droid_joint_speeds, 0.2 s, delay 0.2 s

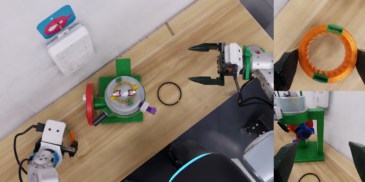R joints 0 -44 -4 17 46 -21 65, 245 -205 194, 61 79 -5, 79 -61 -1, 69. L joints -42 52 -44 22 -29 33 -31, 311 180 52, 33 -38 -86, -76 -65 0, 71. Camera 127 59 1050, 17 -12 -98, -60 -80 0

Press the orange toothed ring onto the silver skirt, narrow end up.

[0.00, 0.00, 0.00, 0.00, 0.00, 0.00, 0.00, 0.13, 0.56, 0.47, 0.30, -0.81, -0.15, -0.44, 0.26, 0.26]
